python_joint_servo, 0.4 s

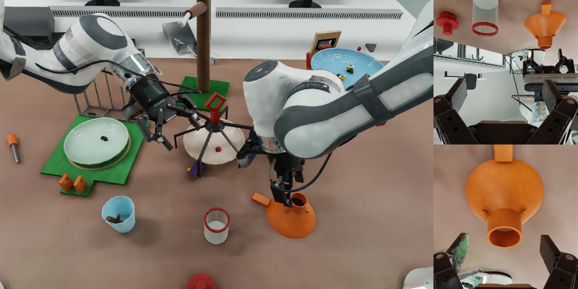R joints -8 13 62 -135 -15 116 8, 231 -222 108, -21 -37 -91, 86 -51 0, 77. L joints -20 17 -17 -118 -58 109 -48, 316 53 219, -61 -62 -50, 71 -70 0, 85. Camera -134 6 728, 65 -4 -76, -2 -100 3
right.servo_j([-0.139, 0.219, 1.074, -2.364, -0.263, 2.026, 0.141])
right.gripper.move(0.077)
left.servo_j([-0.349, 0.294, -0.293, -2.062, -1.005, 1.896, -0.835])
left.gripper.move(0.085)

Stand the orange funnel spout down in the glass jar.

right.servo_j([-0.122, 0.254, 1.046, -2.397, -0.301, 2.073, 0.170])
